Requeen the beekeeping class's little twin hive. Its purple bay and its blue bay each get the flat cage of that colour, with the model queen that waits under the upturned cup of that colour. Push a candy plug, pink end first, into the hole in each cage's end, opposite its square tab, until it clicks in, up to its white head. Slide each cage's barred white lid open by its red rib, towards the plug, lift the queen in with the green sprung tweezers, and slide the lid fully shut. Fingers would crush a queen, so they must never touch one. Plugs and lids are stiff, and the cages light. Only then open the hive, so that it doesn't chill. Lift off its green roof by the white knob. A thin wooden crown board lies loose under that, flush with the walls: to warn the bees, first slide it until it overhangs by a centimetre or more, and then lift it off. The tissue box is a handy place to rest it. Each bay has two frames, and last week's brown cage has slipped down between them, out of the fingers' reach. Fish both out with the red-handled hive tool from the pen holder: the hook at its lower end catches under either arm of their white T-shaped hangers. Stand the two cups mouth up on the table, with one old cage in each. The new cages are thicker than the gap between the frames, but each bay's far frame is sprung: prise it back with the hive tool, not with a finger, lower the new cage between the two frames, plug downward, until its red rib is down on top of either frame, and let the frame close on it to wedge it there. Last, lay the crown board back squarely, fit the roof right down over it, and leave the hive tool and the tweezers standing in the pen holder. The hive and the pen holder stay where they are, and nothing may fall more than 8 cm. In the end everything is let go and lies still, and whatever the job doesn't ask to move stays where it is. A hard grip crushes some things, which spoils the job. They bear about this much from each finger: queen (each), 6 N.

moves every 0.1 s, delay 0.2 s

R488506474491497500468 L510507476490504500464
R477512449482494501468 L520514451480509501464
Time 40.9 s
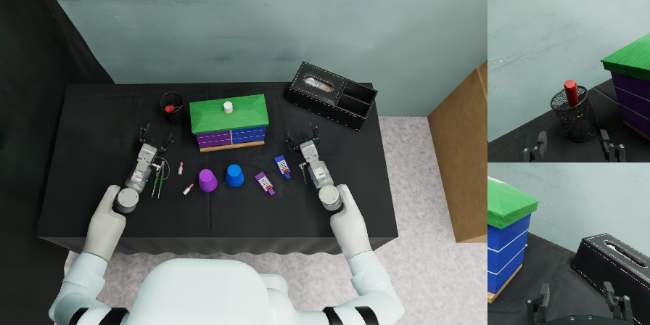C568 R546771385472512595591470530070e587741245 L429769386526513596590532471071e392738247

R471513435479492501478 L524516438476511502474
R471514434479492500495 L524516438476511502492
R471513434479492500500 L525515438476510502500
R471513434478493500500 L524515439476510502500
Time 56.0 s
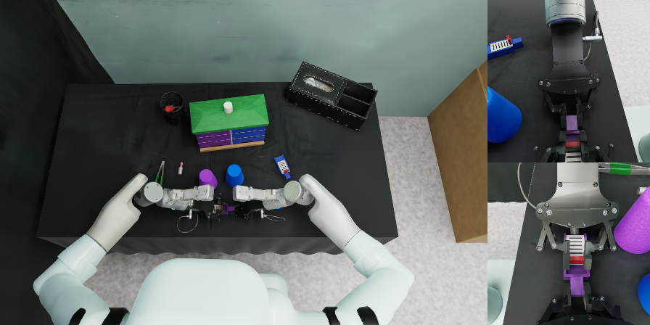C568 R489793321424565499499500600015e590734262 L483789323579561500500500400017e387730261

L492500500
L492500500
L492500500
L494499500
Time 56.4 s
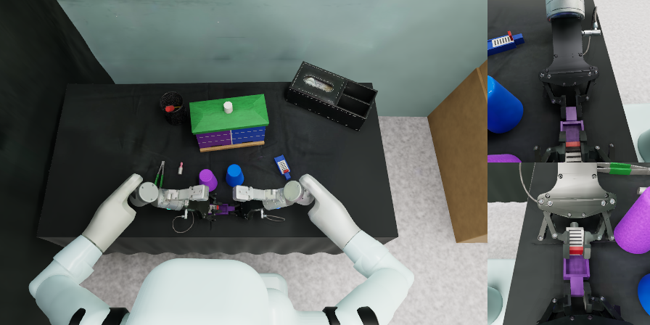C568 R489793321424565499499500600015e590734262 L480789323579561500500500400017e385729260

L497499500
hold
R500500500500500500519 L499500500501500500516
R500500500500500500519 L499500500501500500516
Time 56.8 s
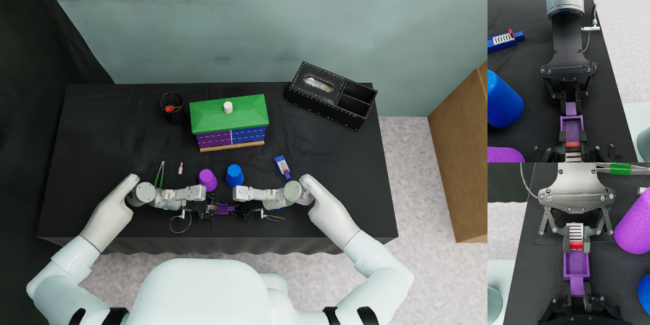C568 R489793321424565499499500600015e590734262 L478789323579561500500500400017e384728260

R500501500500500500516 L499500500500500500514
L501498501
hold
hold
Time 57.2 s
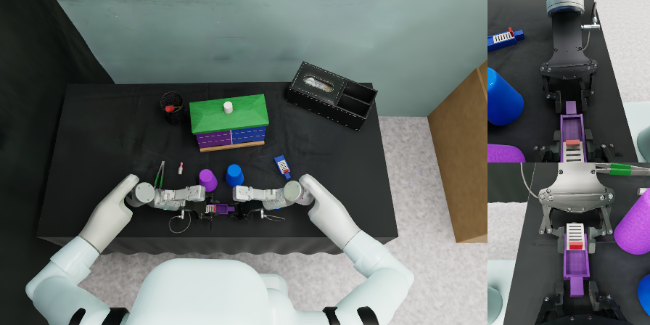C568 R489793321424565499499500600033e590734262 L478789323579562500500500400032e384728259

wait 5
R509482503500504499500 L491481504499495502500
R518463506500508498500 L482462508498490504500
R532470516500518497500 L476461517498480508500
R540489522499527495500 L475472521496473510500
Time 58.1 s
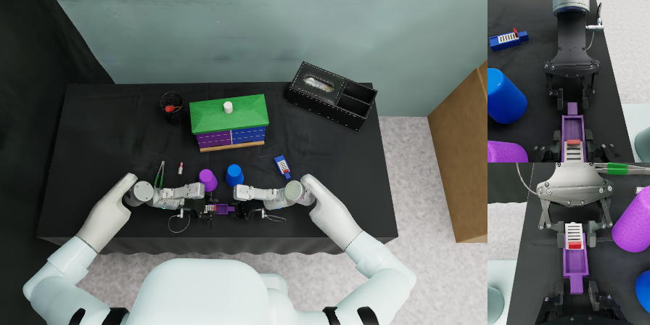C568 R492787323425566503505501600033e593732259 L475782325577563504507497400032e382726258

R545501520498530495505 L476483520496471509500
R543499519499530496505 L476488522497470508500
R544500519499531498500 L476495521497469506500
R543500519500531500500 L478497521499469504500
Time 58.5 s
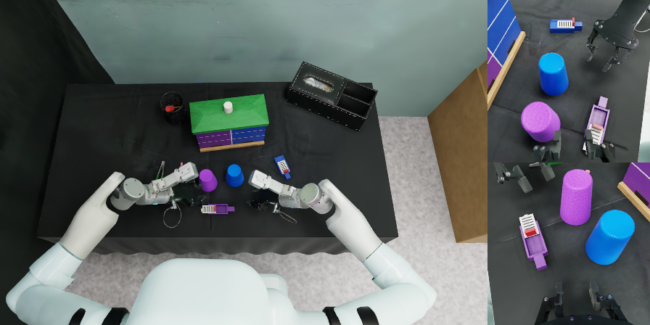C568 R509784333437570532545500589037e599730249 L464774335560574530548496413032e379725252

R543501519501531501500 L479503520500469503500
R541500518502531503500 L480505520501468501500
R535500515503526504500 L481511520502468499500
R530501512503522504500 L481516520504468498500e552533478
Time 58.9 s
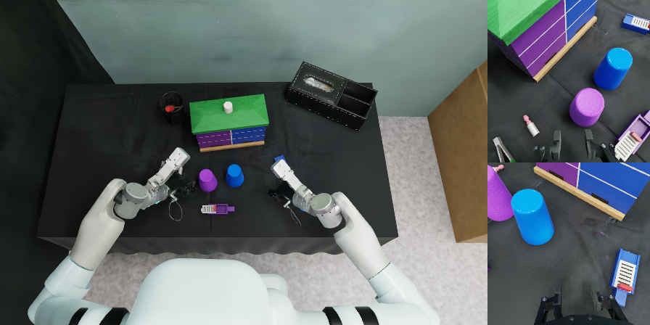C568 R527783343457568559580498560037e598733237 L453774346536577553582501443032e390736246

R521500510502516503500 L482521517504472497500e543522482
R514500507502511503500 L485523513504477497500
R507499504501506502500 L488519509503483498500
R502501500 L493515505501488499500
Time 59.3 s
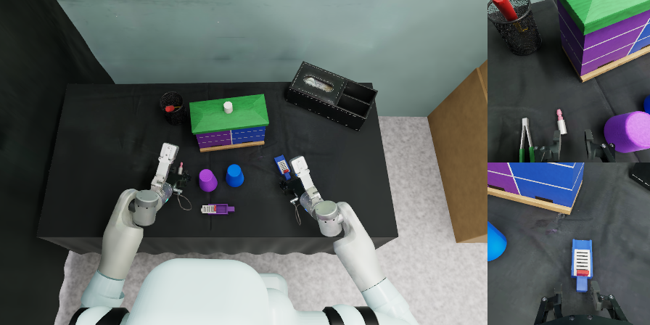C568 R537783348470564571592499539037e593737230 L445780354513572569598501480032e407747239

L495507503500494500500
L499503501e499500501
hold
hold
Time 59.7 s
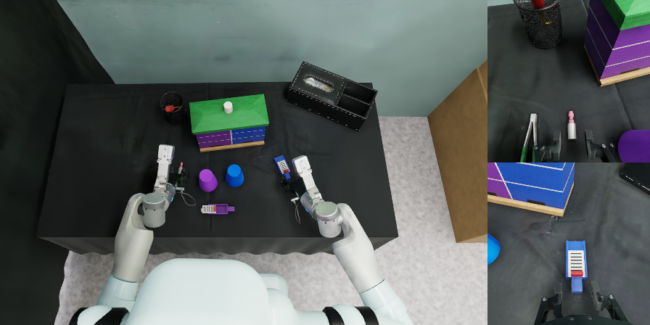C568 R537783348471564571593500538037e592738229 L444784355507571570600499490032e414749237

hold
hold
R500508504 L500509504
R499516508 L500517507
R498520508500501500500 L501521507
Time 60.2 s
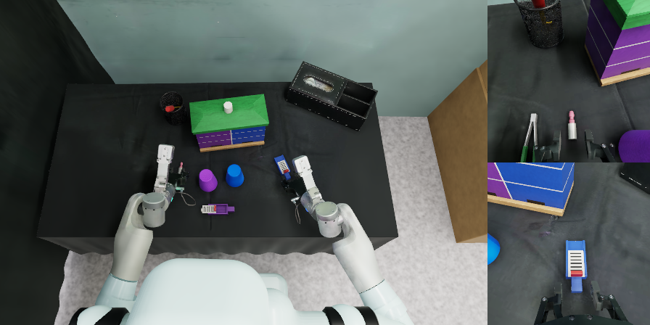C568 R538784348471564571593500537037e591739229 L443785356507571570600500491032e413749237

R497519507 L501519506
R498516504 L501516503
R499513501 L500513501e493498502
R499507500 L500507500e494498502
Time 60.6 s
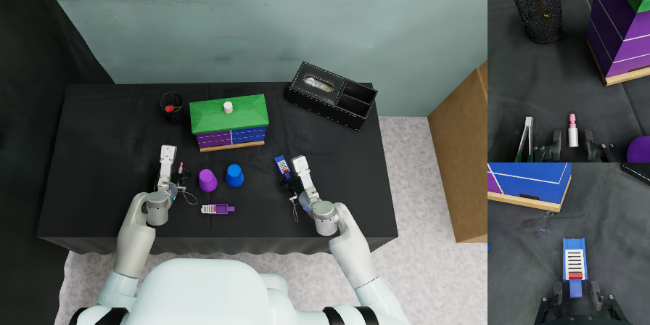C568 R537791351472564571593500536037e590740231 L444792358506571570600500491032e412749239

R499503500 L499502500
R499500500500500499462 L500500500500500500468
R499500500500500499462 L500500500500500500468
R499500500500500500474 L500500500500500500479
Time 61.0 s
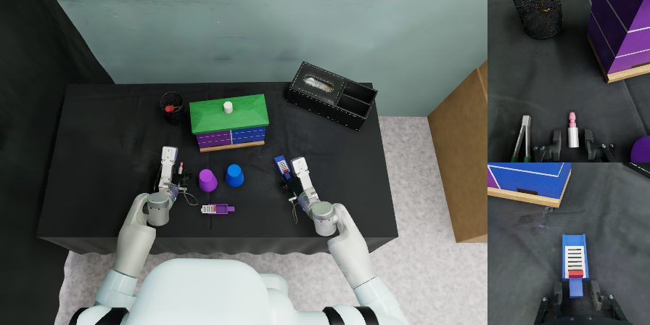C568 R537793351472564571593500536026e589740231 L444794358507571570600500490022e411748239

R499500500500500500485 L500500500500500500490
R500500500500500500485 L500500500500500500490
R500500500500500500485 L500500500500500500490
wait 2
R500485496499494499490 L505477498499504500490
R499470491498489498490 L510455495498507501490
R501474486498480497490 L520440492498514502490
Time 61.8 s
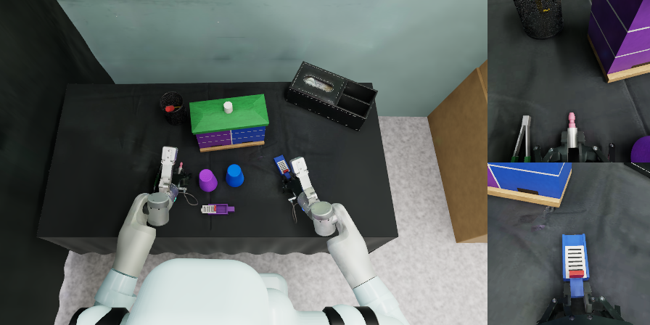C568 R536792349470566569592501539015e592738232 L445793357508573568599500488012e410748241

R500490479497473496490 L530441486497520503490
R505501476496471495490 L537447482496526503490e439462547
R505501477497471496490 L538453480496530505490e431443558
R505501478499471498490 L538467477497533505490e444441554
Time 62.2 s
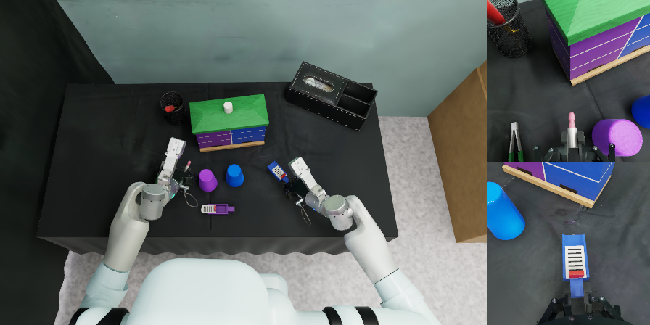C568 R534786341450569552573501569015e602728236 L457771351524577559593499463012e401741250

R504501478499471499490 L537475480500533504490
R504501477500471501490 L541492476499533501490
R503499479501471503490 L543499476500533500490
R503503479502472504490 L541514475501532498490e493462532
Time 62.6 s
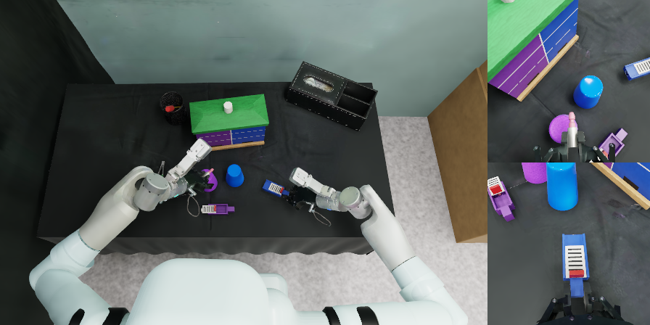C568 R534785330432569525536502593015e608720243 L475762340547579539566498424012e384723268

R501504480502473505490 L542523475502532496490e502474529
R500510488501483504490 L536540476502529497490
R500514498501494502490 L536547477502527495490
R500516499 L531550479501522495490
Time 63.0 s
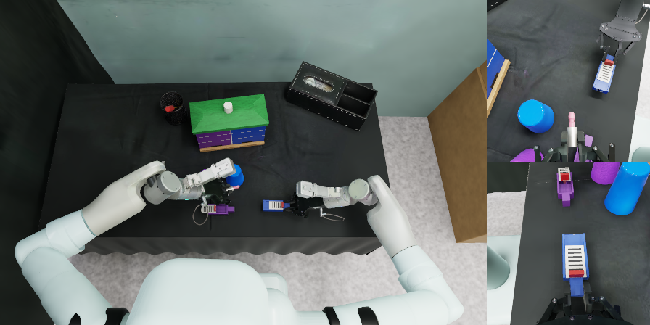C568 R534787322424565501501500600015e607720248 L493770330564575517526499403012e384713279

R500517499e498500507 L526547484501517496490
R500511500e501496507 L517535490500509498490
R501504500 L510524494499503500490
L506518498
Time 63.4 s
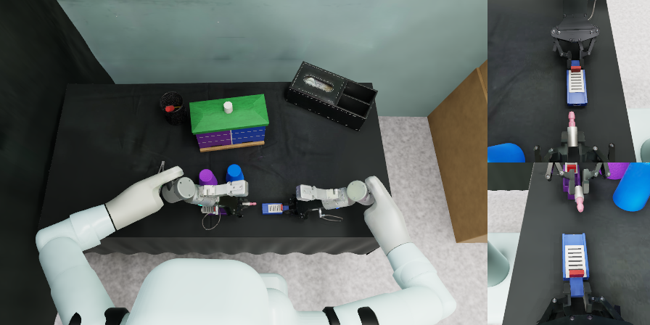C568 R534793322423564500500500600015e605722250 L503788324570571501502500400012e391717284

L507517498
L504511498
L502504498
hold
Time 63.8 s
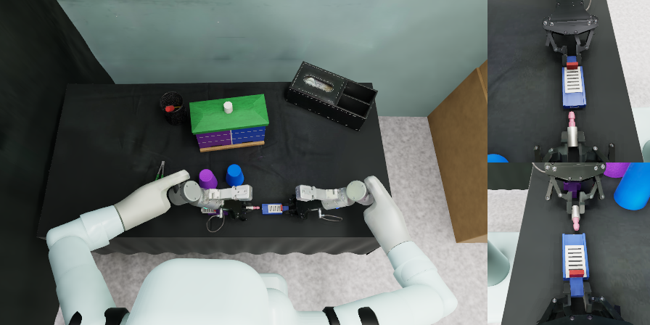C568 R534793322423564500500500600015e606721251 L505793324570571501502500400012e395720284

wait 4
L501501499
L502503498500499500490
L504502498
L505501498
L507500499
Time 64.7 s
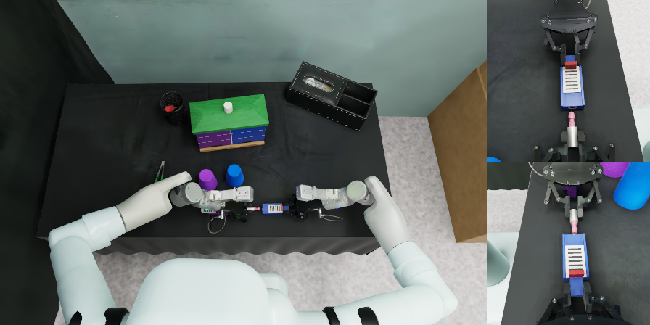C568 R534793322423564500500500600015e606721251 L505794323570571502502500400012e396720284

L506500500
L506500500
L507500500
L506500500
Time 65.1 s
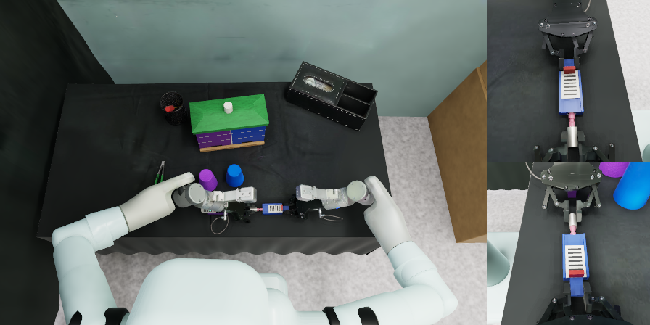C568 R534793322423564500500500600015e606721251 L508794323570571501502500400012e397721285

L506500500
L506500500
L506500500
L506500500
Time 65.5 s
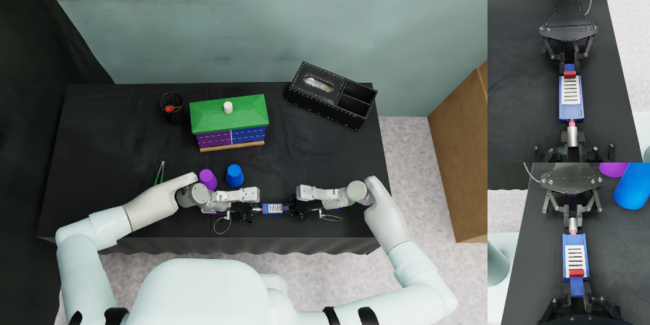C568 R534793322423564500500500600015e606721251 L510794323570571502502500400012e399722285

L507500500
L505500500
L503500500
hold
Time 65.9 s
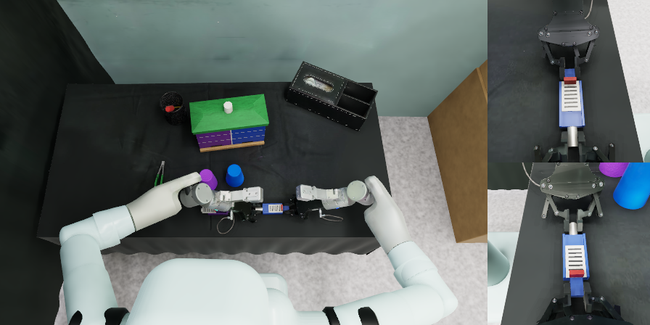C568 R534793322423564500500500600015e606721251 L512794323570571502502500400012e400722286

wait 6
L501500499500500500523
L501500499500500500523
L501500499500500500519
L500500499500500500505
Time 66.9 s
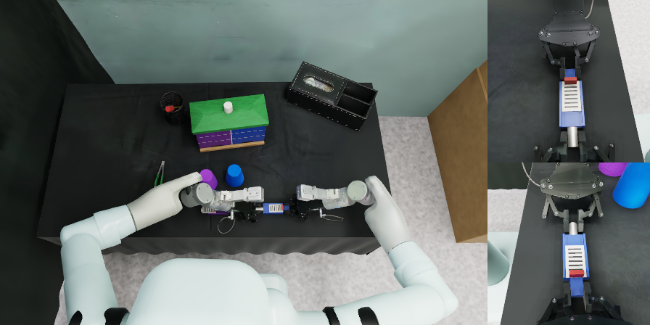C568 R535793322423564500500500600015e606721251 L513794323570571502502500400029e401723286

hold
hold
hold
L500489500
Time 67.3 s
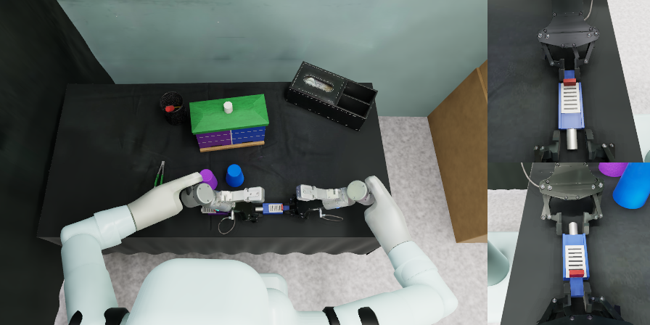C568 R534793322423564500500500600015e606721251 L513794323570571502502500400034e401722286

L501479500
L513480503501500497500
L525489504501500494500
L532497502500500492500
L533500502500500492500
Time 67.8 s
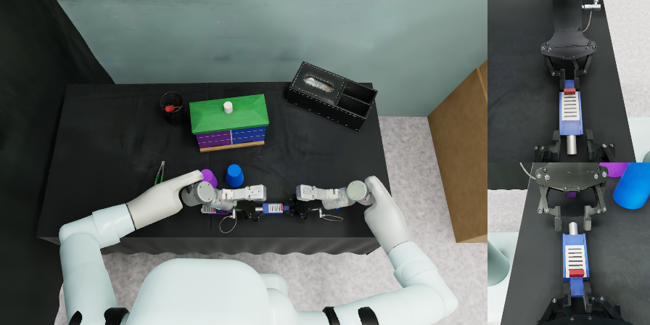C568 R534793322423564500500500600015e606721251 L518788323573569502502500400034e402723287

L528502502500500494500
L525502501500500496500
L519502502
L515501502
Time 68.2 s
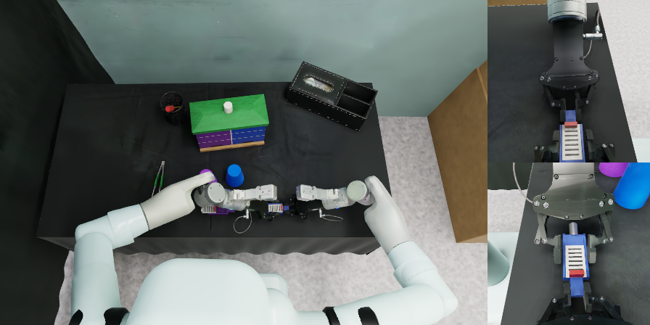C568 R534793322423564500500500600015e606721251 L529789323578562501502500400034e409726288

L508501502
L503500501
L500500501500500500467
L500500501500500500467
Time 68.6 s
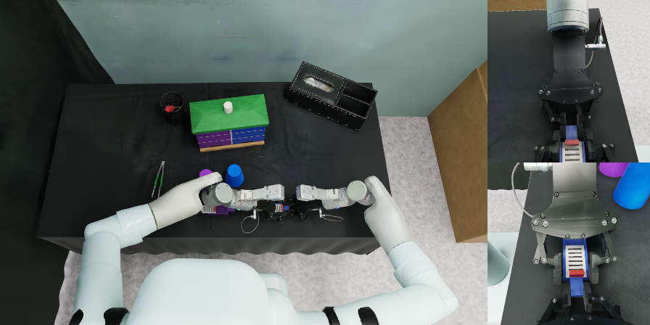C568 R534793322423564500500500600015e606721251 L533789323579562501502500400034e413727288

L500500501500500500478
L500500501500500500484
L500500501500500500484
L500500501500500500484
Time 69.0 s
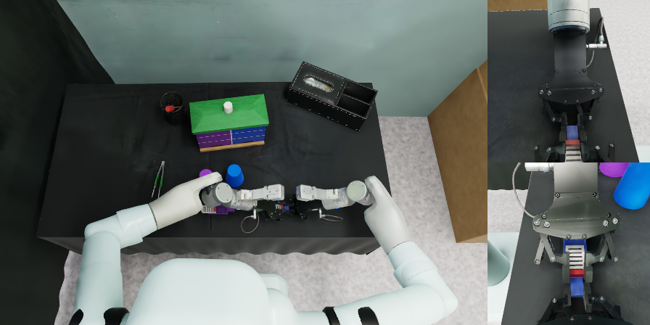C568 R534793322423564500500500600015e606721251 L533789323579562501502499400017e412727288

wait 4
L495500500
L490500500
L486500500
L486500500
L487500500
Re503494504 L489500499
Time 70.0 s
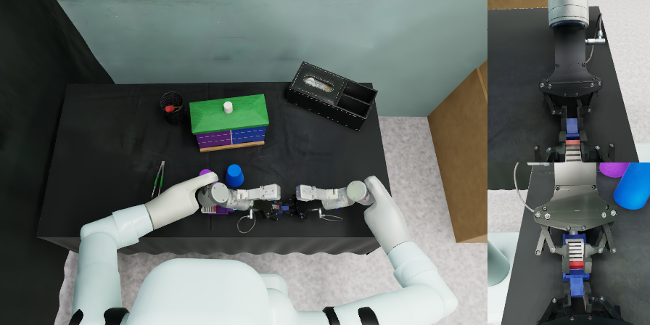C568 R534793322423564500500500600015e606721251 L529789323579562501502500400017e410727288

Re503493504 L491500499
L492500499
L492500499
L491500499
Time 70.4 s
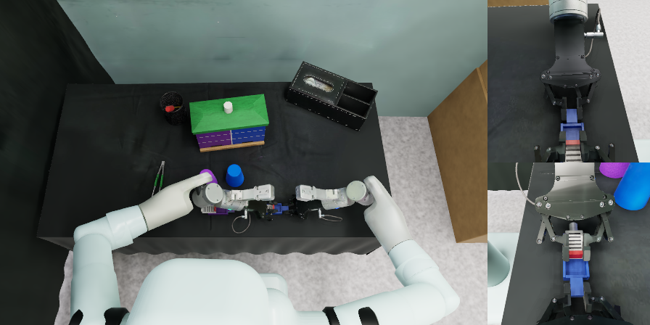C568 R534793322423564500500500600015e606720252 L525789323579562502502500400017e407726287

L493500500
L497500500
hold
R500500500500500500519 L499500499500500500516
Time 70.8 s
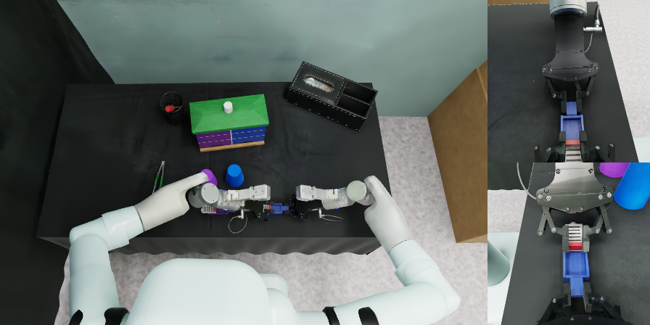C568 R534793322423564500500500600015e606720252 L523789323579562502502500400017e405725286

R500500500500500500519 L499500499500500500516
R500499500500500500516 L499500499500500500514
Re502496503
Re502496503
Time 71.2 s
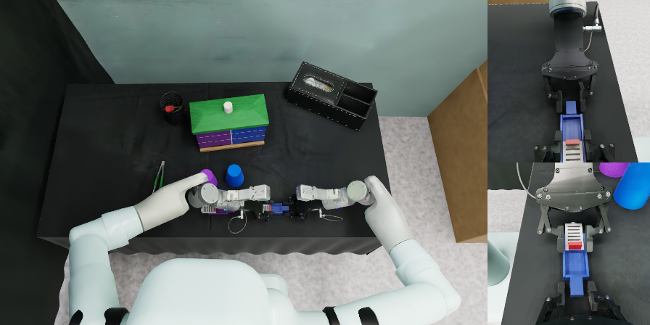C568 R534793322423564500500500600032e607719252 L523789323579562501502500400031e405725286

hold
hold
hold
R505480499 L488478504500500504500
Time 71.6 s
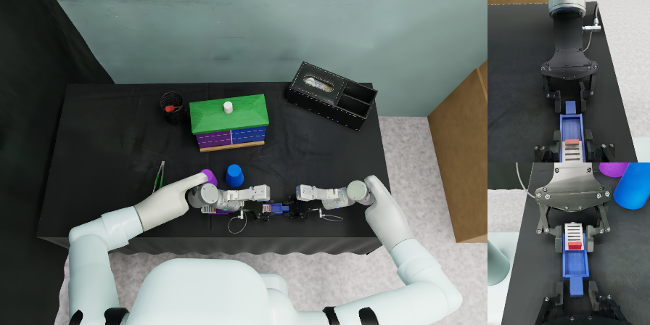C568 R534793322423564500500500600033e608717251 L523789323579562501502500400032e403723287

R510459499 L475456507500500507500
R517445499503502500500 L461445519502501515500
R522442497504503500500 L451452525502501523500
R526443493504503499500 L446459532502501526538
R526444493504503499500 L443468533502501528538
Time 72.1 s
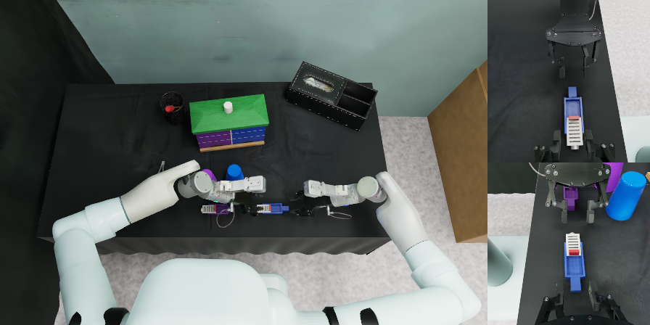C568 R540775321423564503502499600033e613706247 L508774327563578500502498400032e398712291

R522451493503503499500 L439481534502500530528
R519459494503503499500 L439488534502500530509
R513470496502502499500 L447501529501500527500
R510478497502501499500 L455508526501500523500
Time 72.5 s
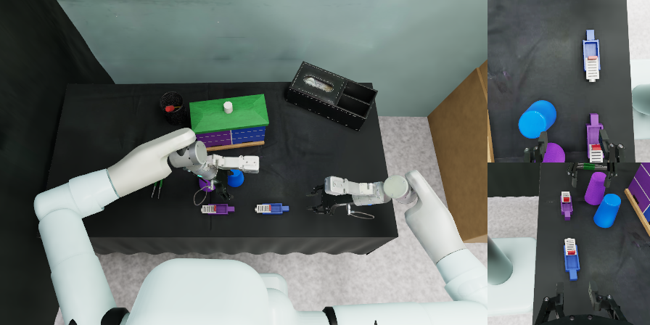C568 R549755318424564509507494600033e619688240 L483766338527596499501499400070e400692300

R504488498 L467511517500500517500
R501495500 L476508513500500512500
R499498500 L488503507500500506500
R498498500 L496500504e504492502
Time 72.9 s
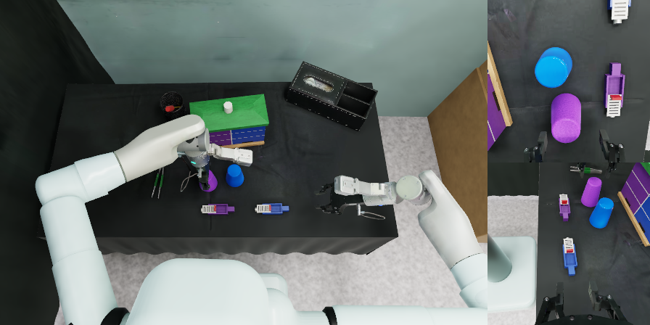C568 R552750317425565511508493599033e619681237 L469770346502600499501499400070e405682305

R498498501 Le502494501
R498498501 L500499502
R499498500
hold
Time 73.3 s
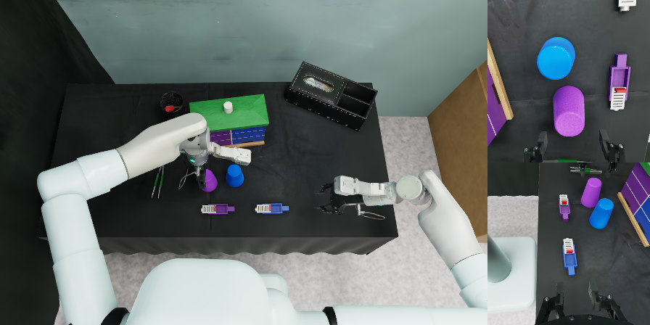C568 R552750317425565511508492599033e619680237 L468770346500600499501499400070e407680306

hold
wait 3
L500510500
L500519501
L500524499
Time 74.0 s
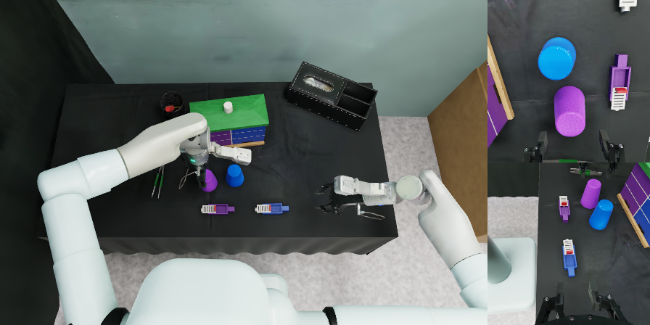C568 R551749317424565511508492599033e619680237 L468771347500600500501500400070e407681306

L500524499
L500519499
L500515498
L500508499
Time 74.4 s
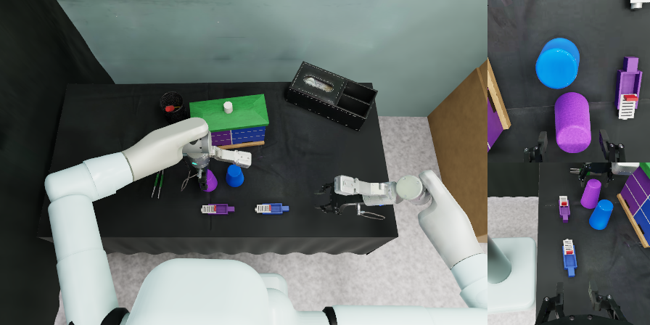C568 R551749317424565511508492599033e619680237 L468779347500600500501500400070e409685306

L500504499e502497501
L500501500500500500460e501496501
L499499501501501500460
L500500501501500500460
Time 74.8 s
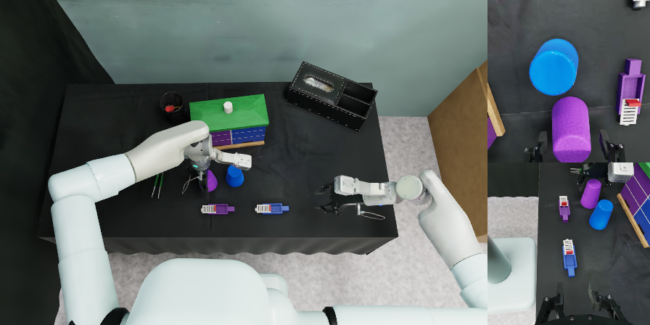C568 R551749317424565511508492599033e619680237 L468781347500600499501499400059e409686306

L500500500500500500460
L500500499500500500460
L500500499500500500460
hold
